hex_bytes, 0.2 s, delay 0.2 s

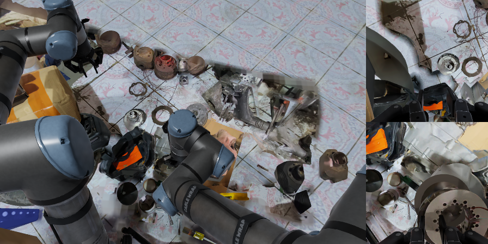R -1 939 329, 0 100 0, 96 0 27, 24. L -343 827 645, 1 100 -2, 91 0 42, 38. Camera 1254, 0 89 47, 100 0 0

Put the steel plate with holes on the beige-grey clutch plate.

7DB7D57D7800800800FFA80080080080080080091A
